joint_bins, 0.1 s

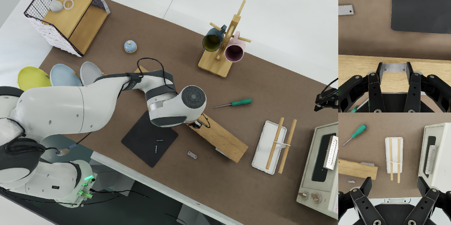R joints -1 6 6 -79 -2 82 6, 565 -369 381, -5 -5 -100, 0 -100 5, 88. L joints 9 16 -58 -119 18 128 136, 433 27 93, 2 0 -100, 19 98 0, 45. Camera 228 16 979, 23 10 -97, 41 -91 0

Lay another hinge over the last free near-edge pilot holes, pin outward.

128 128 128 128 128 128 128 255 128 129 130 128 129 129 130 13
